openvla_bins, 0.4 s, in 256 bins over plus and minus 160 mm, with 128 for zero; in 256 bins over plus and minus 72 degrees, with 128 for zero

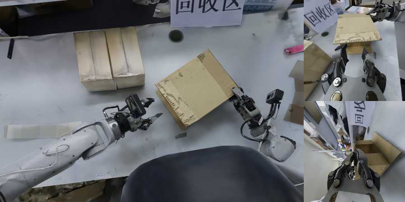R 290 -39 882, -50 -85 20, 1 23 97, 2. L 13 26 858, 84 -40 37, 49 85 -20, 41. Camera 969, 0 -23 -97

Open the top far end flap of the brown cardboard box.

134 129 127 128 130 135 0 131 128 146 128 128 128 90
